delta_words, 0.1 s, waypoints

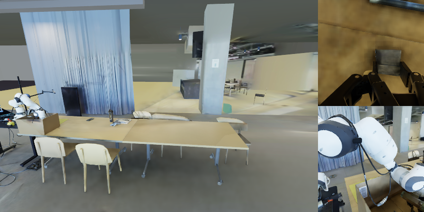R -1972 1093 2394, -1 100 -1, -11 1 99, 38. Camera 1130, 0 27 96, 100 0 0

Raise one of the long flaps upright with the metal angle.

R left 80 up 30 away 10 tipnear 2 ccw 17 tipleft 5 close 37
